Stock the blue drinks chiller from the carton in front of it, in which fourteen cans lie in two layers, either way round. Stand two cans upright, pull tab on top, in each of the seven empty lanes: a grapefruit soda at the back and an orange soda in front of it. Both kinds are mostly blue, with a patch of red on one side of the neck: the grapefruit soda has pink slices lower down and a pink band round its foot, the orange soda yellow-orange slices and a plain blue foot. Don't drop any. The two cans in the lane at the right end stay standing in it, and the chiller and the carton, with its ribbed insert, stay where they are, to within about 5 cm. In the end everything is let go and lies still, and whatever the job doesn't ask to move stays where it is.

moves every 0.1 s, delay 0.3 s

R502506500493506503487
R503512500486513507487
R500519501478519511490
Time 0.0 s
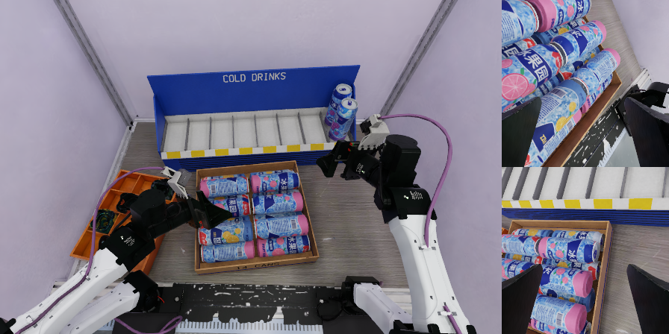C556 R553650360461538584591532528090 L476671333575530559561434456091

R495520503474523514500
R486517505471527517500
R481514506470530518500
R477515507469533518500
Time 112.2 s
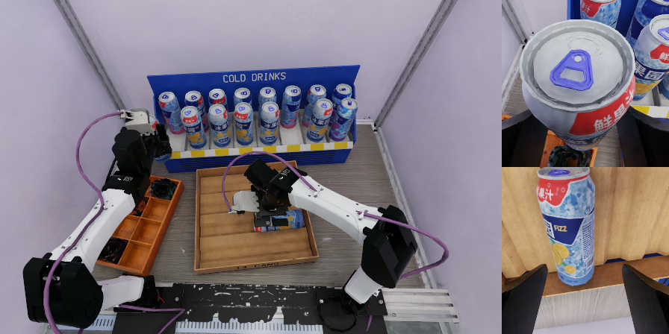C556 R516696341483597515490483598079 L420657390488519597599500512065

R499498501
R499498501
R499498502
R499498501
R499498501
R499498501
R499506501498500498500 L501496509502500500490
R499514501497500496500 L501492517503500500490
R498527500494500493500 L503491533504500500490
R498537500491500490500 L503487545506500500490
R499541499490500490500 L504486555508500500490
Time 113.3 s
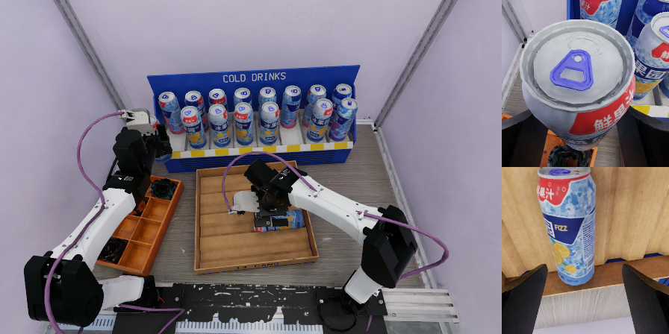C556 R516697341484598515490483598079 L420658391488520597599501512065

R500538498491500490500 L505486558509500500490
R500530498493500492500 L504493550509500500490
R500527499494500493500 L503500540509500500490
R501523498495500494491 L502520520505500500490
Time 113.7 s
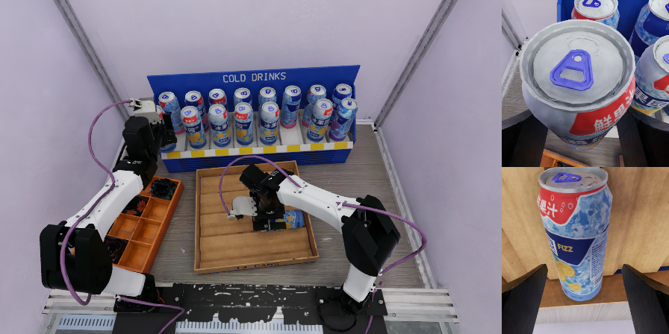C556 R517709339495600504489495599079 L422660407488520597599501512065

R502521497495499495491 L500535506501500500490
R501515498497500497494 L500535498499500500490
R501511498497500498500 L500536494498500501490
R501509498498500498460 L499540492493500501490
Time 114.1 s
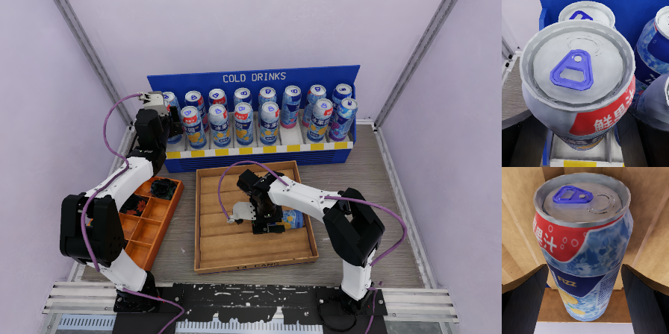C556 R517716338501600498488502599071 L423666416488518598599500512065

R502508497498500497460 L499543490490500501490
R502508497498500497460 L500550486485500501514
R502508497498500497460 L499562481480500502512
R497488503503501503460 L502555475482500502515
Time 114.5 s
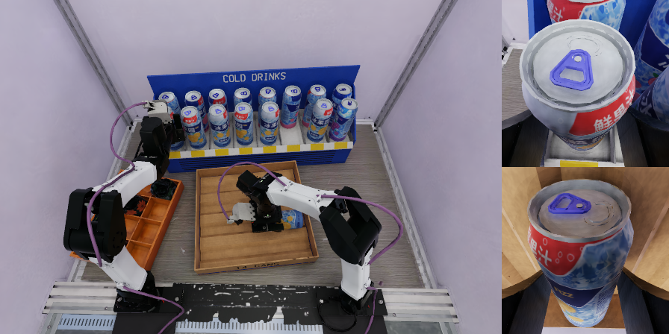C556 R517717339501600499488502599064 L423673415488520597599501512065

R492468510509502509490 L504549467482500502505
R486454521515510517490 L504545450482498503500
R481440532521518525490 L502536436482497503500
R477428543526526533490 L505517421487496502500
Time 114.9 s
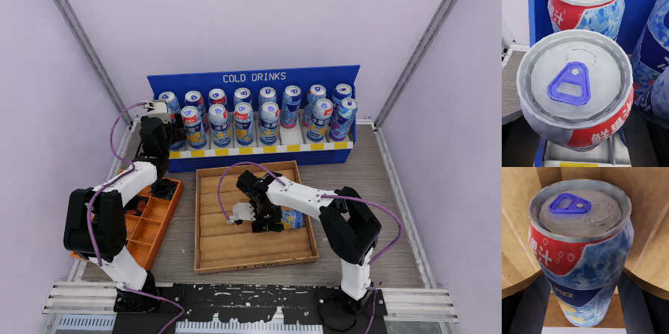C556 R517717339501600499488502599065 L423673415488519597599500512077

R477423548527531538490 L506506414490496500500
R480421554528533541490 L505504420493497500500
R481417559528534543490 L504506431495499501500
R487412564530535545490 L501528454489499502500
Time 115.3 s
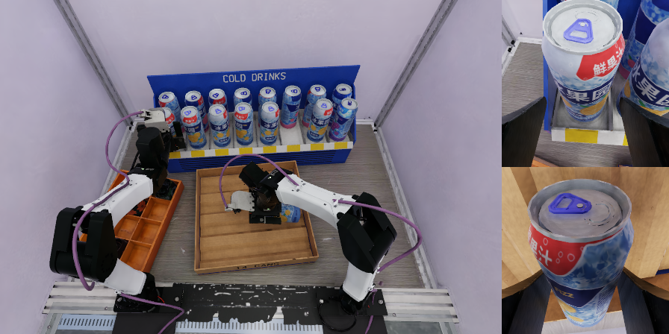C556 R513704347482597518506483598065 L424666399486515598599499514079

R492406569532535547490 L500551473482499504500
R506403572534536548490 L500565487477499505500
R518399575536537548490 L501572491476500505500
R531397576538538548490 L501570490476500505500
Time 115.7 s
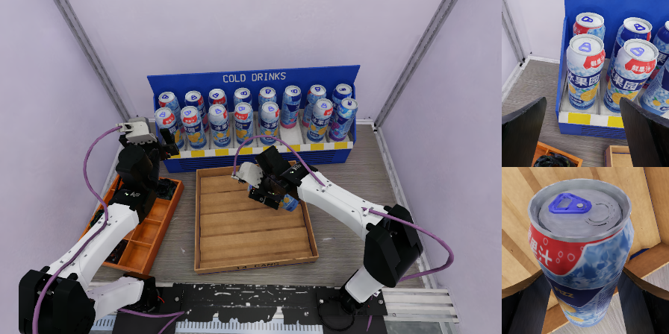C556 R513693358467586540538473588065 L425649384486499599599493514079

R539393576540539548490 L501569490477500505500
R544396571541536545490 L501563490478500504500
R548397565541534542490 L500549491482500504500
R542408555538528534490 L499530493487500503500
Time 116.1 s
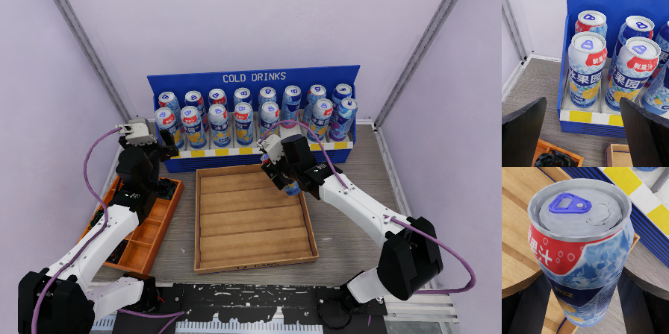C556 R522683374465565567575476562065 L425652384485502599599494515079

R536416547534523527490 L499517494492500502500
R520420535531514520490 L499511496494500501500
R507424526528508516490 L499507497497500501500
R499430520525504513490 L499503499
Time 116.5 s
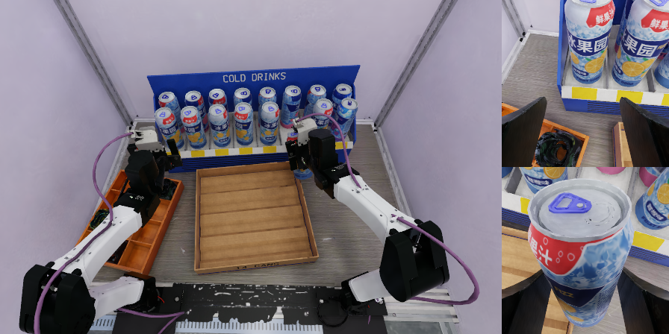C556 R540677389481545587596490526065 L425665382485516598599500515079

R497434517524502511490
R497435516523502510490 L500498500
R498435516523502510490 L500497500
R497436515523502509490 L500497500
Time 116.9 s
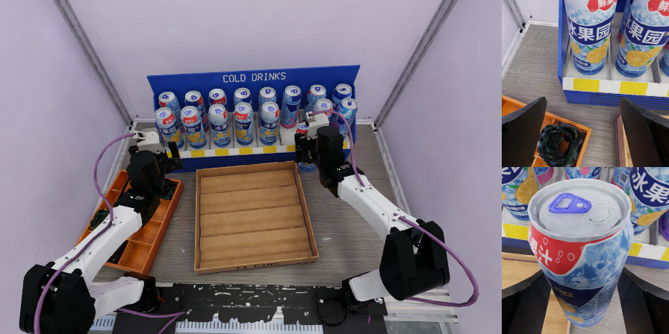C556 R543674391484540590598493521065 L425667381485520597599501515079

R498439514522502508490 L500497500
R498443512520501507490 L500498500
R499449511518501506490 L500498500
R498458509515500505490 L500497500
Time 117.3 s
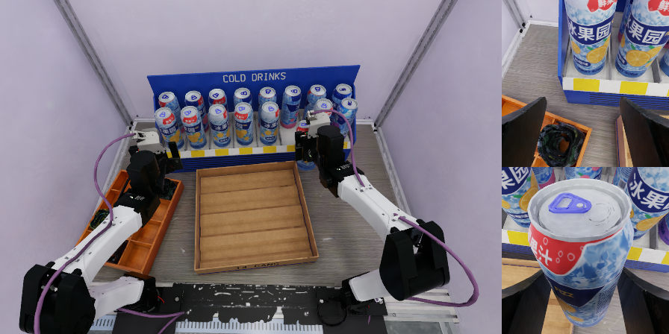C556 R542671393484536592598495519065 L425667381485520597599501515079

R497470508511500503490 L500497501
R498482507507500502490 L500496501
R499492504503500501490 L500496501
R500499502 L500497501
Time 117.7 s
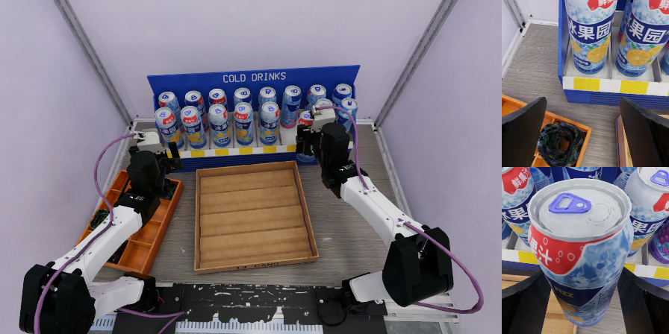C556 R542660395483523596598497518065 L425668381485520597599501515079

R499503501 L500497501
R499504500 L500497501
R499504500 L500497501
R500504500 L500498500
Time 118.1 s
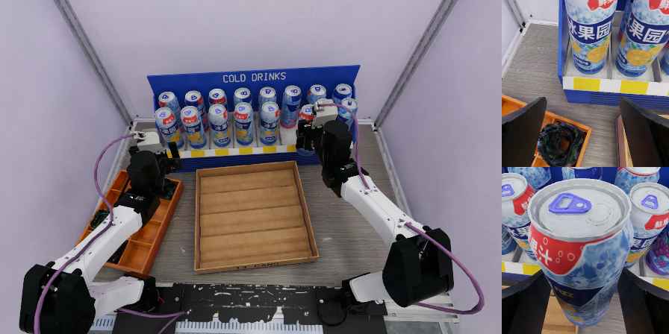C556 R542657396483519597598497518065 L425667381485520597599501515079

R500504501
R499504500
R499504500
R499505500
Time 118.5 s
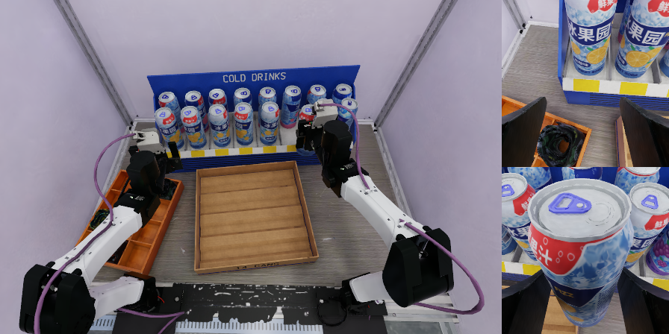C556 R542657396483519597598497518065 L425667381485519597599501515079

R500505500
R500505500
R500505500
R500505500
R497495510505500501490
R495486519512500503490
R491485533516501504490
R488484542518501505490
R485489550517501505490
R485494554515501504490
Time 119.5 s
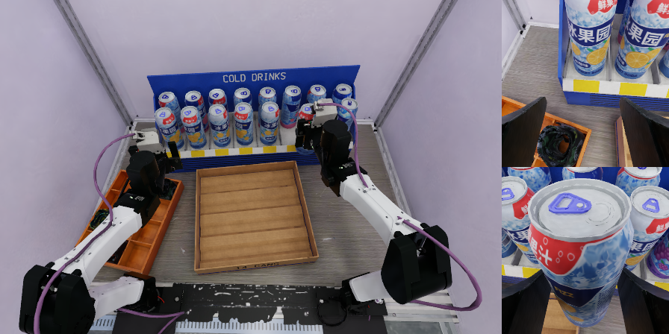C556 R540658399483516597598498518065 L425667381485519597599501515079

R487499547513501504490
R489503538512501503490
R495520519507501502490
R499534507503501501490
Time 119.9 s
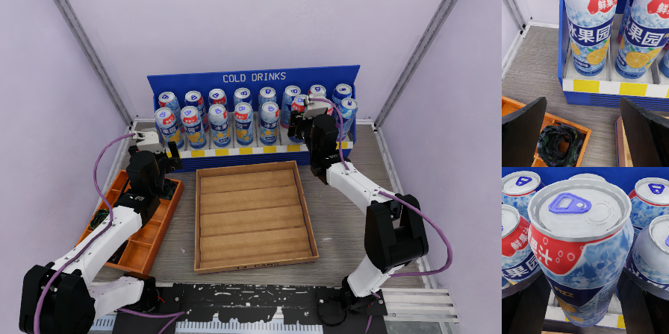C556 R536661413483508598598499518065 L425667381485519597599501515079

R502534499501501500490
R503535495500501499490
R504545492494501497490
R505554490489501496490
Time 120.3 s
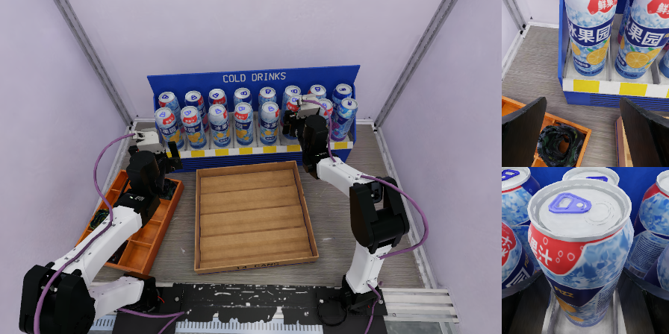C556 R534668421483505598598499517065 L425667381485519597599501515079

R506561487485501495516
R507575484480501493516
R508565478482501494515
R510558473483501494500
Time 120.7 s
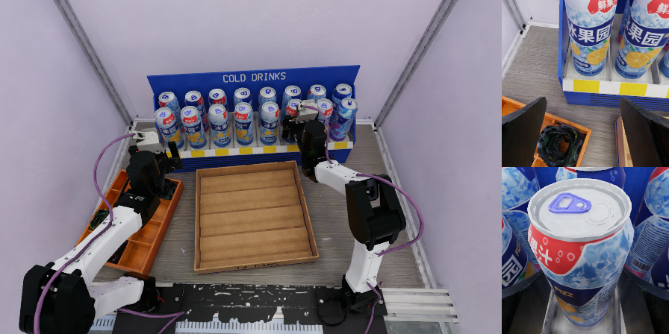C556 R534673421483505598599499517065 L425667381485519597599501515079

R510558455481501493500
R510551441480500492500
R516539431477501492500
R519534429474502491500
